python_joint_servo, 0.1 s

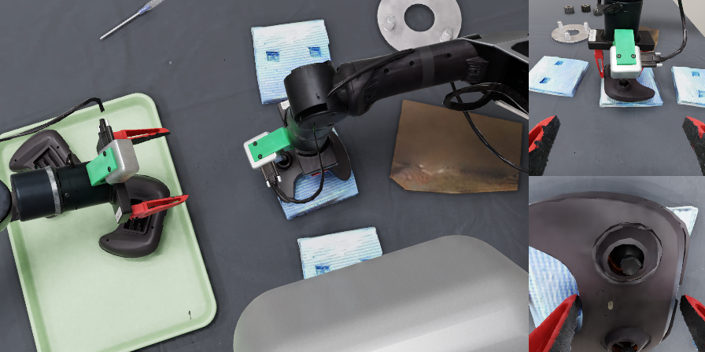R joints 21 162 -78 -22 -88 -8, 402 -75 43, 1 0 -100, 100 6 1, 68. L joints -17 128 -77 -55 34 87, 408 126 152, 0 -93 -36, -100 -1 1, 87. Camera 174 68 1002, 21 -7 -98, -31 -95 0
right.servo_j([0.359, 2.826, -1.359, -0.391, -1.535, -0.135])
right.gripper.move(0.068)
left.servo_j([-0.298, 2.240, -1.336, -0.965, 0.596, 1.516])
left.gripper.move(0.087)

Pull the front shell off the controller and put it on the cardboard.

right.servo_j([0.406, 2.801, -1.311, -0.340, -1.525, -0.114])
right.gripper.move(0.027)
left.gripper.move(0.088)
